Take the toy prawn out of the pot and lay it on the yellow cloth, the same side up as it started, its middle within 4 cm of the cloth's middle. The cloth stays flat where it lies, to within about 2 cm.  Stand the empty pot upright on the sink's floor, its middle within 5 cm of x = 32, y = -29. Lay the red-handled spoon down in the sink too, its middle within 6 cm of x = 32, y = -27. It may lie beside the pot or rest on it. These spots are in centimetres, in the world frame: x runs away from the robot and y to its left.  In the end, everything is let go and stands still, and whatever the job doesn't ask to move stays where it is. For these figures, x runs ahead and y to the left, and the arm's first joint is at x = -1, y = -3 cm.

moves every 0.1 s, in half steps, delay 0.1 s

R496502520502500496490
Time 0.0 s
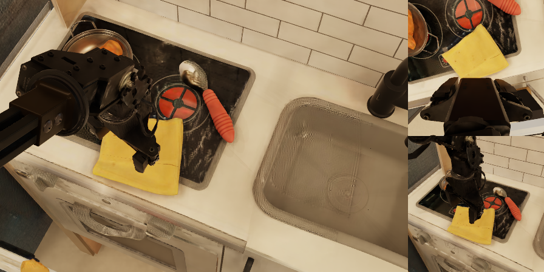C564 R477632310494600506424492564057

R490500541503502494490
R479502560505502492494
R476498574507502491500
R478498560505502492500
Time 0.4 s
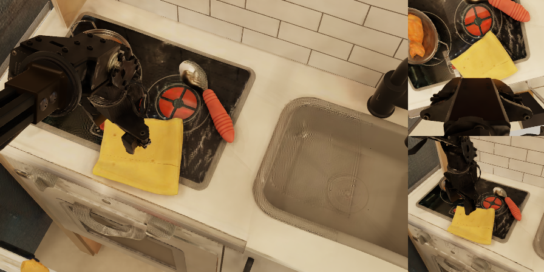C564 R474633317498600508425493566047

R476500560505502492500
R475502568505502490500
R470502571505502490500
R468502571503502492500
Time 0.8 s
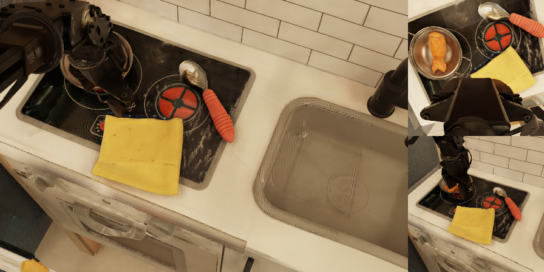C564 R470633329505599511426496567047

R470502571501502492500
R474504560501504492500
R482504534
R489510527500502498500
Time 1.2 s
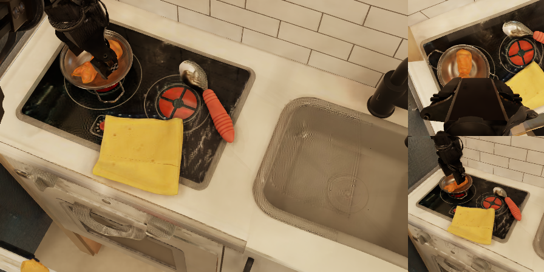C564 R465634342511598514426498567047

R495514528502504496500
R493516527
R494514521
R496508522504502498500
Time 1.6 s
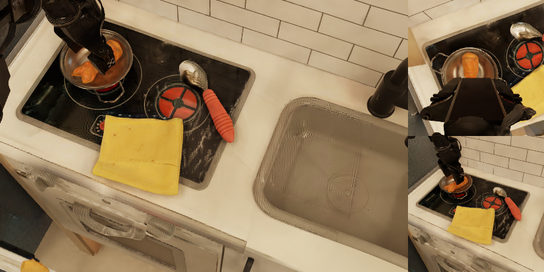C564 R463637345513598513427501568047

R496506520
R496506518
R501498510
R504490500500504502500
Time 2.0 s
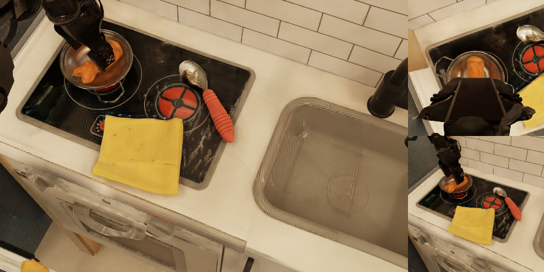C564 R463639347513598514426500568047

R504488500
R504492502
R500494502
R502494502
R500494504
R500494502
R500494502
R502494502
R502494502
R500494502
R500494502
R502494504
R502494504
R500494502
R500494502
R500494502
R502494502
R502494502
R500494502
R500494502
R502494504
R502494504
R500494502
R500494502
R502494502
R509510507
R517524514502504498500
R517526514
R515528508
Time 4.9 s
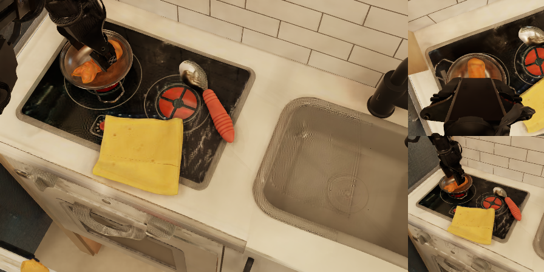C564 R464641348514598515426500568047

R511522507500506502500
R507518509
R505510507502504500465
R503502506502504500465
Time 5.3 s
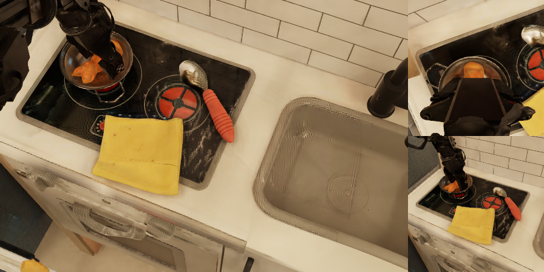C564 R465646349514598514427500568040

R505498507502504500479
R504498504500504500485
R504498504500504500485
R506498505502504500485
R503470506
R501444506502504502490
R501434506
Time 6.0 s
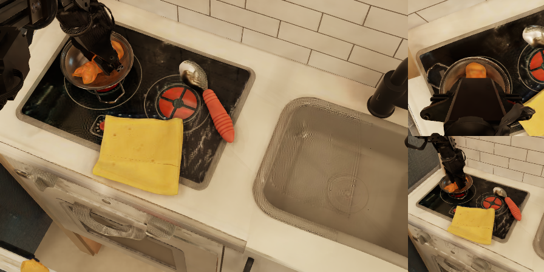C564 R465645349514598514427501568029

R501424508
R500456504
R498486504502502500490
R498500502
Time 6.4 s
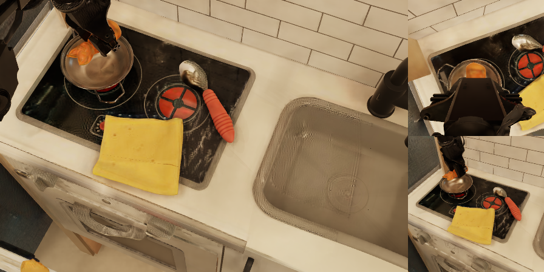C564 R466636349515598515427501568029

hold
hold
R500496502
R500496502
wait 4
R510498485500498502490
R519496472502494502490
R527498453502490502490
R535500437502490500490
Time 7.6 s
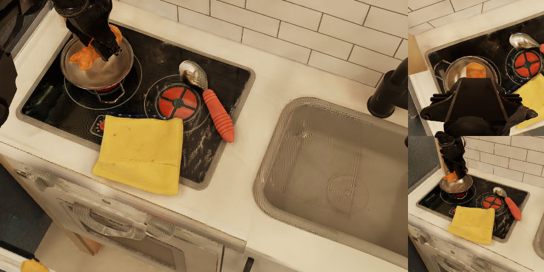C564 R468635345513598515423500564029

R528498449502494500490
R526500448502492500490
R530502441502488500490
R533502435502490500490
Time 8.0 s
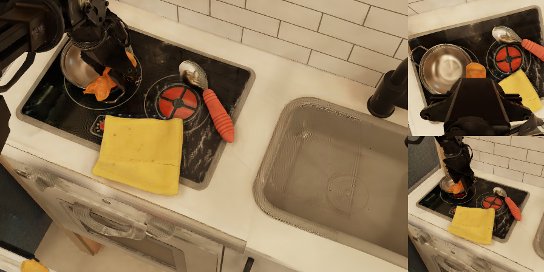C564 R472636335512598516419500558029

R535502435502490500490
R533504433502490500490
R530502441502494500490
R520518462500498500490
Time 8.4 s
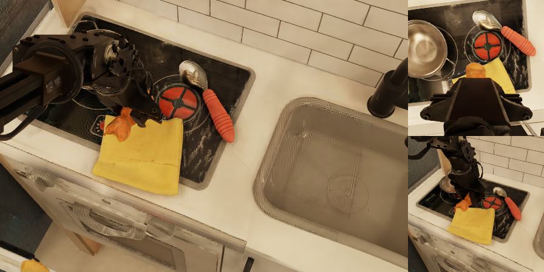C564 R479637323510598517414500550029

R510532481498500500490
R502538484
R501532486
R503528488
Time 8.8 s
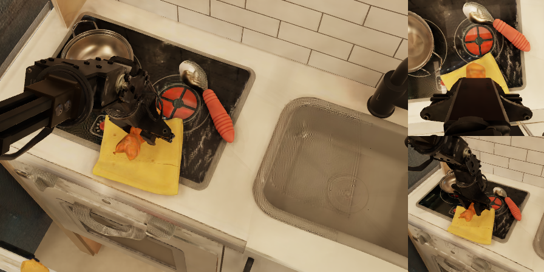C564 R481641319511598519413500550029

R503524492
R503522492496502500490
R501520492
R498508498498498500490
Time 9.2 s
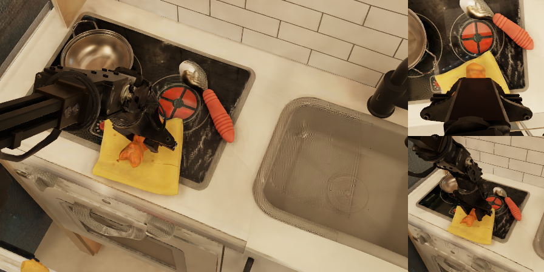C564 R481644319510598518413500549029

R494498503500498502490
R494498503
hold
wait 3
R500500498500500500516
